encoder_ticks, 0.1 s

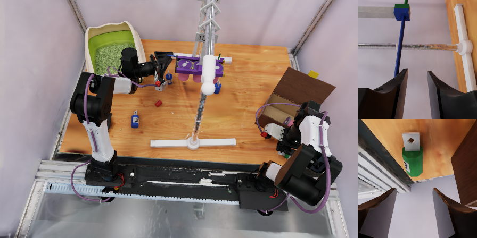R joints -28 66 39 -60 10 -100, 128 -443 79, -4 -16 -99, 95 -31 1, 53. L joints -10 109 57 46 58 94, 468 95 203, 37 -93 -6, -5 4 -100, 31. Camera -193 27 921, 46 2 -89, 6 -100 1
1726,2804,2494,1365,2156,907,53,1935,3291,2692,2574,2707,3117,31

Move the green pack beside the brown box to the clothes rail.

1726,2804,2494,1365,2156,907,54,1935,3289,2694,2602,2712,3116,32
